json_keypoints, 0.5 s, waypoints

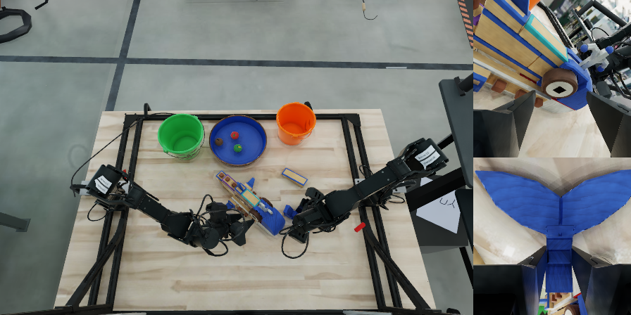R -57 -189 27, 19 35 -92, -88 47 0, 26. L -84 -10 94, 38 -85 -36, -50 -51 70, 59. Camera -297 9 1021, 43 1 -90, -1 -100 -2
{"right": {"points": [-79.6, -230.9, 137.2, -37.0, -199.3, 27.2, -77.4, -177.8, 27.2]}, "left": {"points": [-130.0, 92.4, 136.3, -104.0, -30.3, 121.2, -64.7, 10.2, 66.1]}}

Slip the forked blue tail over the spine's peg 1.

{"right": {"points": [-90.8, -252.9, 191.3, -54.3, -218.2, 81.2, -82.5, -203.1, 81.2]}, "left": {"points": [-130.0, 92.5, 136.2, -103.7, -29.9, 120.9, -64.8, 10.1, 66.4]}}
